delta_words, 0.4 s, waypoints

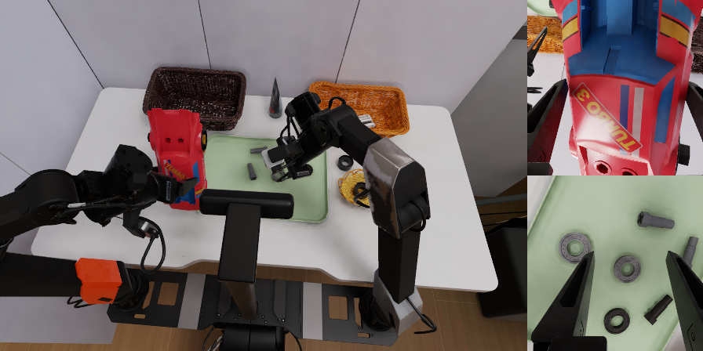R 33 677 397, -54 84 3, -37 -27 89, 54. L -185 574 322, 37 67 65, -92 17 35, 90. Camera 799, 0 87 49, 100 -1 0

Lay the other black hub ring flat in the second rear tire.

R right 60 down 39 away 28 tipaway 6 ccw 9 tipright 23 open 1 L tipaway 0 close 40
